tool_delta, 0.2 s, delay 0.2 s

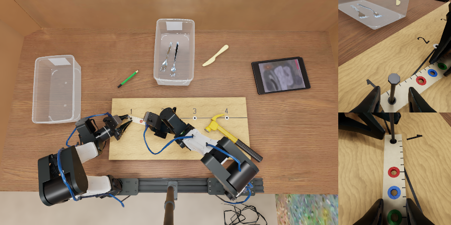R -103 884 130, -73 65 20, 28 1 96, 25. L -203 863 147, 74 35 58, 63 -4 -77, 30. Camera 919, -2 98 20, 100 2 0

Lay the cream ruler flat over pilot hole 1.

R502500491500500499524 L511500483500501501499
